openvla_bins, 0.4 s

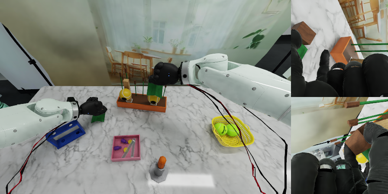R 56 -93 567, -13 12 98, 97 20 11, 33, tips 1 -120 200, 0 -164 191, -10 -130 105, 7 -131 92, 23 -123 99. L -274 47 678, -26 -11 96, 96 -14 25, 50, tips -37 113 208, -40 180 193, -21 130 100, -12 126 85, 11 123 92. Camera 611, 0 -68 -74

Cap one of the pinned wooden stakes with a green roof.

129 132 133 128 127 129 0 128 128 128 128 128 128 128 128 128 128 128 128 128 128 128 128 128 128 128 128 128 144 128 128 128 128 128 128 128 128 128 128 128 128 128 128 128
